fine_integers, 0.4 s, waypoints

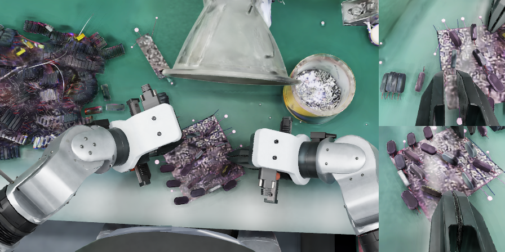R 201 -61 12, 7 82 -56, 100 -8 1, 0. L 226 22 24, 29 -66 -70, -92 -38 -2, 11. Camera 102 -1 711, 20 1 -98, 5 -100 0
20090,-6134,1153,-17025,-15911,-9159,0,22635,2205,2377,21293,-14304,9101,1074

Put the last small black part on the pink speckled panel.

19958,-6276,863,-17380,-15945,-8841,0,23859,3991,4145,21226,-14218,9003,1010
